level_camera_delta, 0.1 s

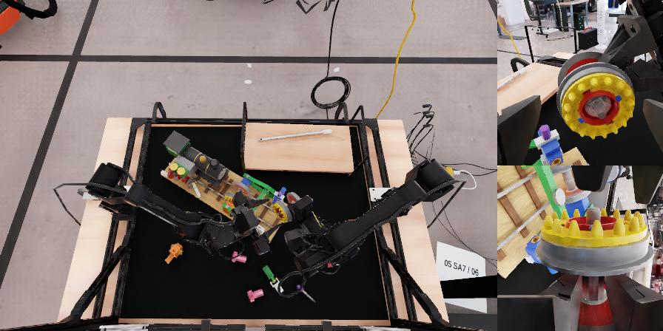R 117 866 249, -52 48 70, -21 -87 45, 16. L 60 845 232, 88 17 45, 44 9 -89, 74. Camera 1043, -1 91 41, 100 1 0

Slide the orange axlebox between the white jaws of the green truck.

R499503500499497500484 L489502496498498501460
